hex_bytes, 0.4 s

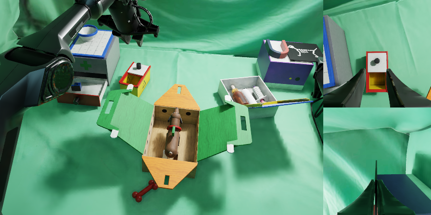R 496 470 708, 19 4 98, -1 100 -3, 3. L -61 406 694, 15 88 46, 95 0 -32, 30. Camera 575, 2 69 72, 100 -4 0

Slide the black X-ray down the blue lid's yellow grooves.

81F63C73978E8107F6FFF800800800800800800B20
